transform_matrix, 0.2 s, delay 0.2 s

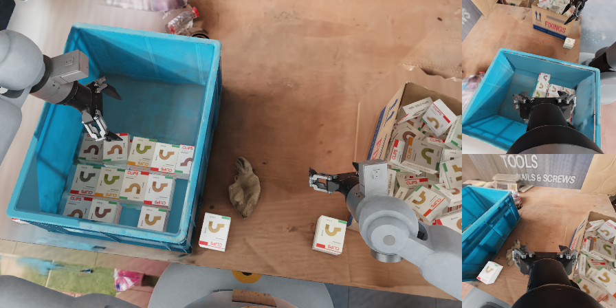R 415 -168 247, 60 18 -78, 25 -97 -3, 102. L 452 326 313, 9 -38 -92, -98 -22 0, 102. Camera 82 34 1177, 34 4 -94, 11 -99 0
right matrix: 0.760 0.251 0.599 0.415 0.179 -0.968 0.178 -0.168 0.624 -0.028 -0.781 0.247; gripper: 0.102
left matrix: 0.200 -0.976 0.091 0.452 -0.896 -0.220 -0.385 0.326 0.395 -0.004 -0.919 0.313; gripper: 0.102

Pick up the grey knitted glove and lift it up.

right matrix: 0.782 0.240 0.575 0.416 0.178 -0.970 0.163 -0.146 0.597 -0.025 -0.802 0.233
left matrix: 0.195 -0.977 0.083 0.453 -0.901 -0.211 -0.379 0.326 0.388 -0.001 -0.922 0.312
